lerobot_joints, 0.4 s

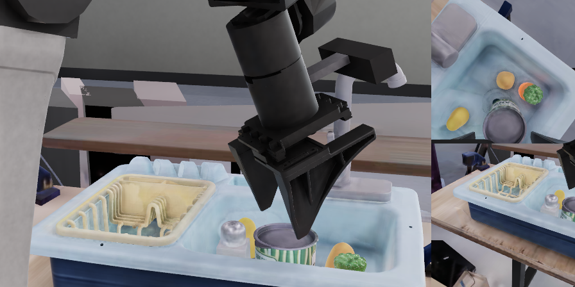R joints -21 103 89 -57 11 30, 348 -142 110, 23 -29 -93, -79 -62 0, 74. Camera -256 -242 356, 93 26 -28, 27 -96 0
{"j1.pos": -20.5, "j2.pos": 103.1, "j3.pos": 89.4, "j4.pos": -57.3, "j5.pos": 11.1, "j6.pos": 29.6, "grip.pos": 100}

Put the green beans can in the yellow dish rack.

{"j1.pos": -21.3, "j2.pos": 105.3, "j3.pos": 86.1, "j4.pos": -53.2, "j5.pos": 10.4, "j6.pos": 29.0, "grip.pos": 100}
